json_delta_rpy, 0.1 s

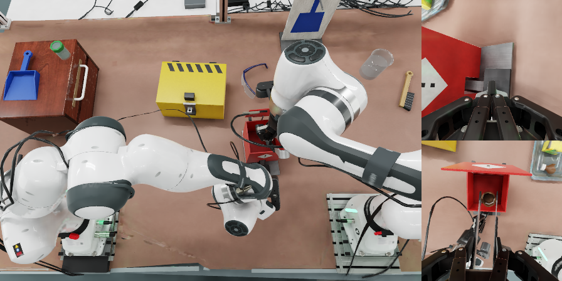R 203 -164 310, -13 -5 -99, 9 -100 3, 42. L 167 -161 26, 61 -38 -70, -78 -12 -62, 0. Camera -39 5 1038, 32 4 -95, -1 -100 -5

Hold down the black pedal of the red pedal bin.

{"right": {"position": {"x": 2.9, "y": 0.4, "z": -12.1}, "rotation": {"roll": 0.2, "pitch": 0.0, "yaw": 0.0}, "grip": 0.01}, "left": {"grip": 0.01}}
